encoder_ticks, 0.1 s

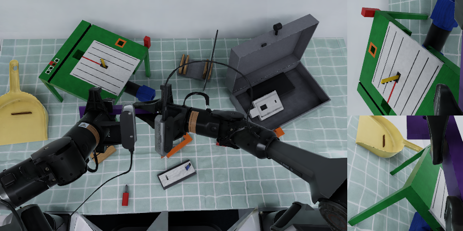R joints 40 88 -46 -58 -35 -6, 260 64 236, 31 91 -28, 69 -1 73, 14. L joints -53 65 -48 41 46 20, 259 128 244, 71 -17 -68, -69 0 -72, 30. Camera 0 2 847, 37 -3 -93, -1 -100 3
2505,3052,1521,1384,1651,1980,14,1442,2782,1500,2511,2576,2271,30

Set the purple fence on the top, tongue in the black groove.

2504,3065,1490,1465,1679,1935,0,1391,2747,1479,2502,2659,2265,30
